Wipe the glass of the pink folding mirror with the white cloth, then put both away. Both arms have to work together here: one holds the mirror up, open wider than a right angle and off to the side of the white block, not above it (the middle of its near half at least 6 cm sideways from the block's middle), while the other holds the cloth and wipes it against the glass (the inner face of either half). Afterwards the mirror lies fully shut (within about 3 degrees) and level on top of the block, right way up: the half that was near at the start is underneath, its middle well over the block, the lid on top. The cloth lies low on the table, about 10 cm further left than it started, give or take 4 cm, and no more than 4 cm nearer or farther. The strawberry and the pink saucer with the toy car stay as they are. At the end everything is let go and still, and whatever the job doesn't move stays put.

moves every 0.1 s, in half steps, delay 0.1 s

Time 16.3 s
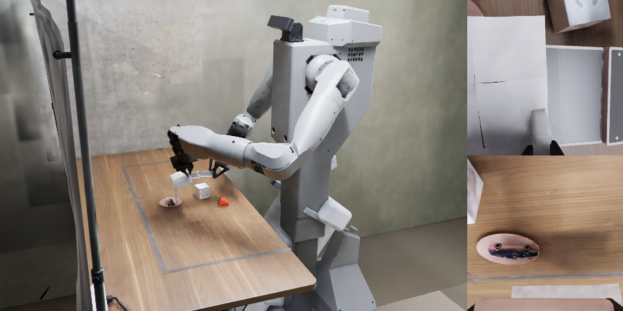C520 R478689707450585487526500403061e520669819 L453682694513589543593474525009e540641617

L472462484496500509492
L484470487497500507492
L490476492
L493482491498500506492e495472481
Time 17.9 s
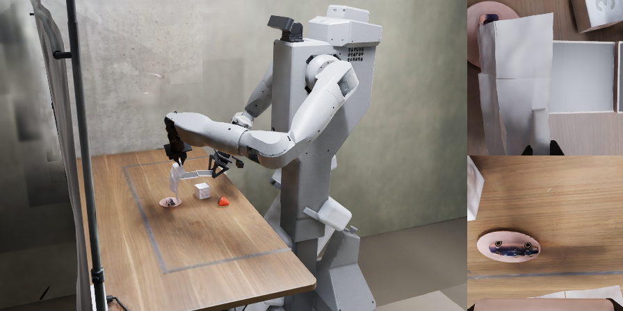C520 R477688707449585487525500403061e517667819 L447670690505591540595483525009e536630611

L499506471500508504492
R502500501 L498514441500514506492
L498522419499516508492
L497516438498508504492
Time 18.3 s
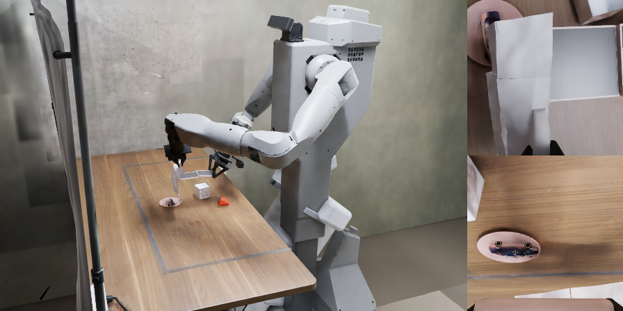C520 R477689707449585487525500403061e517667819 L447671683504591541598488517009e538629609

L499516444498508504492
L502516438498514506492
Re488492502 L504518428498518506492e521478470
Re486492503 L503516445498510504492e514478476
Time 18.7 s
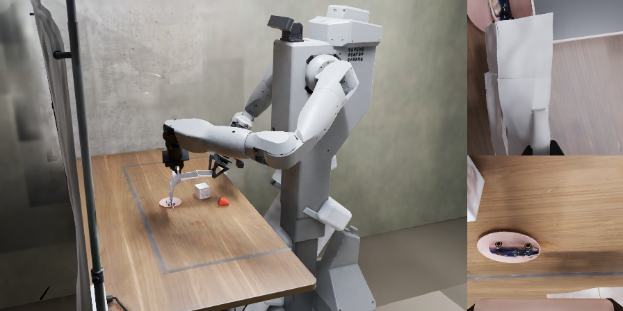C520 R478689707449585487525500403061e517666820 L447675672505592539599492507009e542628604

R494500515500498500490 L497514438498508504492
R489500526500494500490 L495516433500512506492
R492504536502492501490 L497520428500516506492
R496506526502494501490 L501518451498508504492
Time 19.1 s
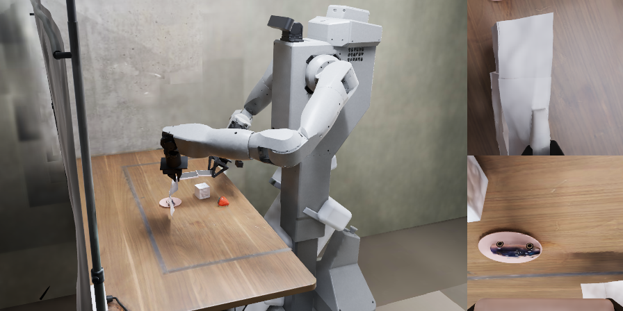C520 R476689711449585485528500404061e515664824 L446677660504592539600496499009e545625600

R498506525500494500490 L502528447497506503492
R498506527501492498490 L501538444498510504492
R498506536503490499490 L502546436500512504492
R497506529 L504536454499506502492
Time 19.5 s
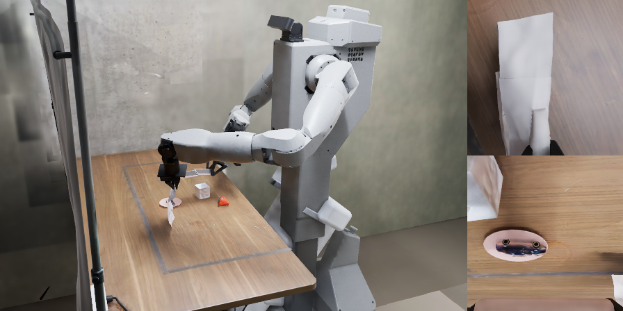C520 R474689715450585482533500406061e515659831 L445682650503592539600500492009e548625598

R498506527500494500490 L522536457498504499492
R499506528501492498490 L535540458499506502492
R498508536503492499490 L542544455500508504492
R493508543502492501490 L562542460
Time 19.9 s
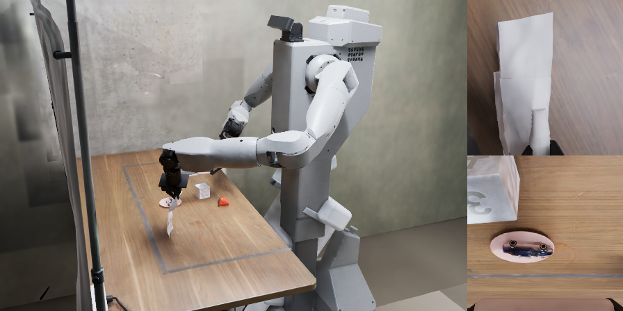C520 R473690721451585480537500407061e515654838 L450689642503592538599502489009e554626596

R496508535500490500490e496458548 L575530475
R495508539503492499490 L581520486
R495504528 L553514492
R496504524502494501490 L552524489
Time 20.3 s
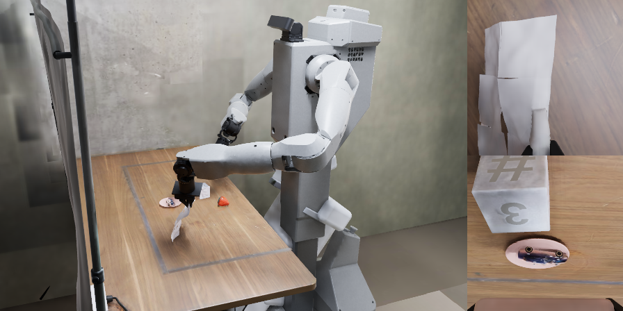C520 R472691726452585478542500409061e515648846 L462693638503593538599502488009e564626591

R496502524500492500490 L558534489
R495504534500490500490 L571538495
R493504532 L556532490
R498504516 L551536486
